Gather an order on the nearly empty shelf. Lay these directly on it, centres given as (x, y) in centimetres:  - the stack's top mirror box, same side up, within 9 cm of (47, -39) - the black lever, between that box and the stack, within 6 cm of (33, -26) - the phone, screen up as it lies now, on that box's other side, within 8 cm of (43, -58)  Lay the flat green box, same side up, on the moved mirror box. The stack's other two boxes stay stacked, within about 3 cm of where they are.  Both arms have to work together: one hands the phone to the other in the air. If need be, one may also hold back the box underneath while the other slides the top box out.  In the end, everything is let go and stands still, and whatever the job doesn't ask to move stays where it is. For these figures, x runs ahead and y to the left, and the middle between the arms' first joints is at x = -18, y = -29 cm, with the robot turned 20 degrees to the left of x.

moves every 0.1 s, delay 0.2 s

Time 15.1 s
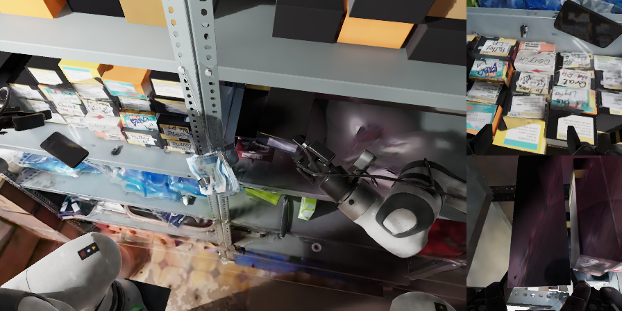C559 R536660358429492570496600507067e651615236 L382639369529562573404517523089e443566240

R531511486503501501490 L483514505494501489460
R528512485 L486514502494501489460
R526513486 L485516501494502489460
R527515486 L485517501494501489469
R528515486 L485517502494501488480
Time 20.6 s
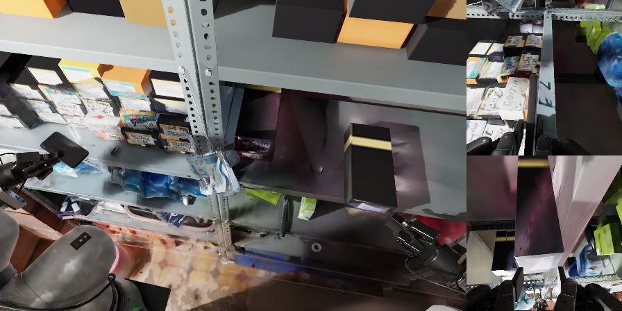C559 R602695323437513576507599489035e629591202 L360703375589499545501600500011e359606310

R478496513497506497500 L501500500500500500489
R482497520497504498500 L501496498500500500489
R493498523 L500492497
R507499527 L500485494
R504500527 L499481493
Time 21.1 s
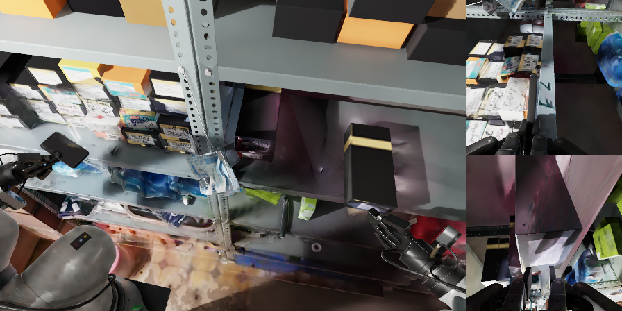C559 R592694329443517580509598485024e628592200 L361702374589499545501600500011e359605309

R503501526 L499483493
R506500526 L499487495
R506498523 L500493497
R505497521 L501496499
R504490506
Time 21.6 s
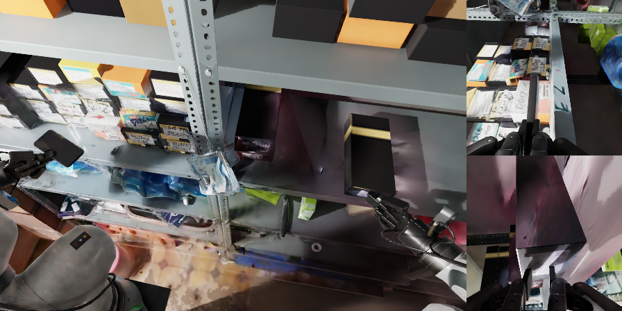C559 R595694341443517580509598485024e635597205 L360695372589499545501600500011e360601307

R504484492
R503482481
R502484479
R500488485
R500491489
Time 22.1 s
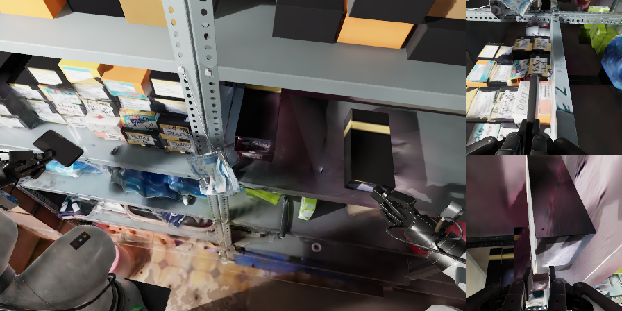C559 R597688338444517581509598485024e631593203 L360695372589499545501600500011e361600307

R500492491
R500494493e487487499
R500494494e488488500
R499495494
R500494494
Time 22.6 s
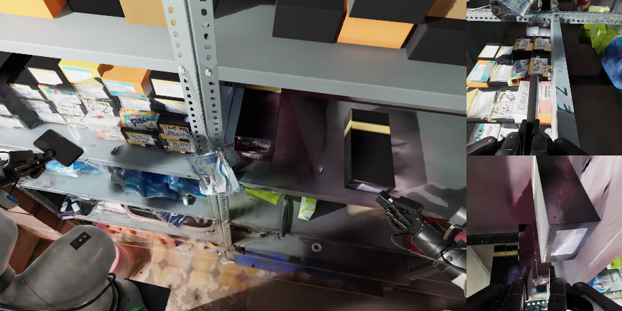C559 R597685334443517580509598485024e624587200 L360695372589499545501600500011e361600307

R500494493
R500496495
R500498498
Re497496503
Re498496503
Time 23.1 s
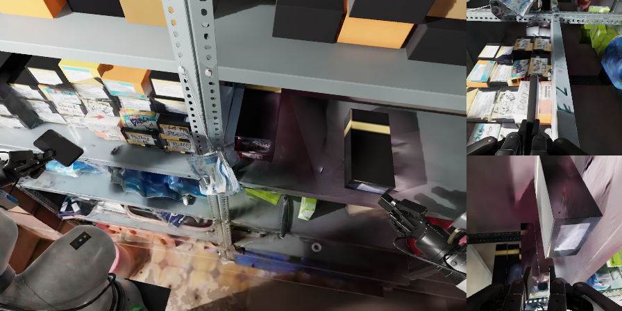C559 R597683332443517581509598485024e620584199 L360695372589499545501600500011e361600307

hold
hold
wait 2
R498494500500498498500 L505497496500502500490
R495488501500496496500 L511493493500504500490
R490475500498491493500 L523484486500507500490
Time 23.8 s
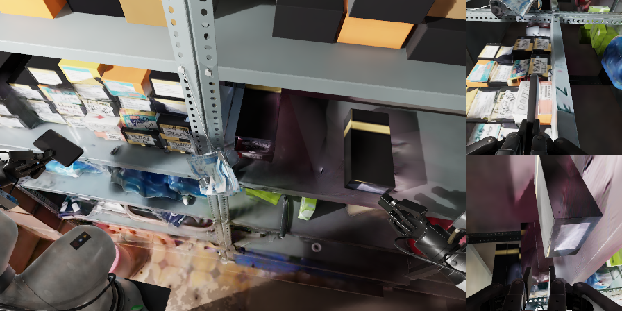C559 R597682332443518580510598486024e617582200 L361695371590499544501600500011e362599307

R486466499497488491500 L532479481499509500490
R482458498496486488500 L538475476499511499490
R480457497496487487500 L538475475500512499490
R479462494496489488540 L533478478500511499490
R480468493496492490540 L528482482500509500490
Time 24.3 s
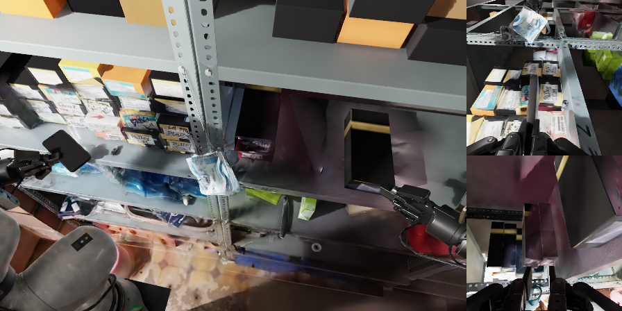C559 R589665333432532566531594487024e603575198 L376684362596498527503600498011e368590306

R480473493497493491540 L526483484500508500490
R478474492497494490540 L527484483500508500490
R477475491496494490540e469507481 L526484483500508500490
R476476490496495490533e469509481 L526484483500508500490
R485485493497497494523 L516490489500505500490
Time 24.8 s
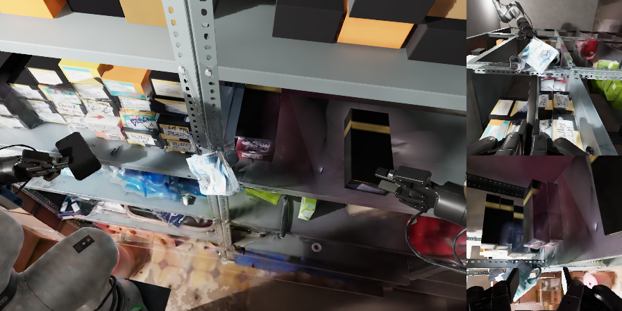C559 R578649330431547555549586488066e588577187 L390674353599498512503600497011e376581304

R484486494498498493513 L516490490500504500490
R479486492498497492500 L520488487500506499490
R471480490497497489500 L528483483500508499490
R483487492498498493500 L518490490501505501490
R483491493498499493500 L516491489500504501490
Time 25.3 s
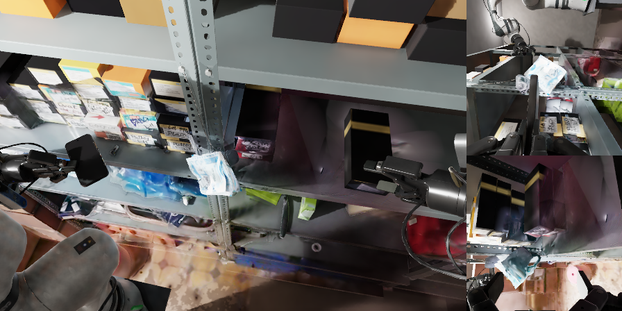C559 R567639327436559549563577489089e579582180 L401667346600496500504600497011e382575301

R477490493497498492500e484509492 L519489486500506500490
R468483491497498489500e481514488 L527484483500508499490
R480489493498500493500 L518490490501505500490
R482493493499500494500 L516491489500505500490
R475494491499499492500 L519489486500506500490
